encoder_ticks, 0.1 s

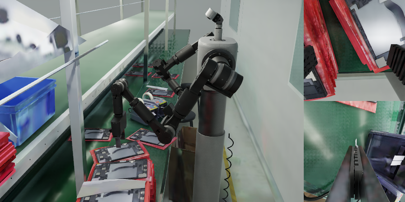R joints -35 103 -27 -94 26 116 48, 322 -163 68, 66 -31 -68, 64 -23 73, 0. L joints -117 -98 97 -109 4 138 -7, 480 426 207, -3 -1 -100, -1 -100 1, 80. Camera 125 1767 930, 13 -93 -34, -99 -14 0
1651,3224,1735,979,2347,3368,2591,0,719,937,3154,809,2092,3619,1973,80

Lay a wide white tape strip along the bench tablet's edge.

1669,3223,1796,984,2340,3311,2521,0,719,937,3154,809,2092,3619,1973,80
